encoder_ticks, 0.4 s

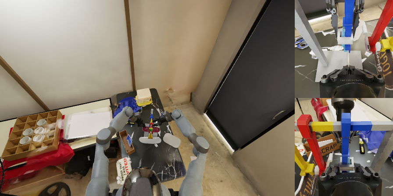R joints 5 62 -52 45 40 -4 -67, 640 -71 222, 6 76 -65, 100 -8 -1, 37. L joints -10 -76 70 -33 -42 5 67, 637 -10 167, -5 -57 -82, -100 8 1, 3. Camera -47 -12 1398, 66 -1 -75, -1 -100 1
2108,2758,1457,2562,2508,2001,1283,37,1934,1181,2843,1674,1570,2103,2816,3

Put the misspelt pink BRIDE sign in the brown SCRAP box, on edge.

2130,2743,1465,2589,2515,1975,1273,0,1934,1183,2842,1674,1571,2104,2814,0
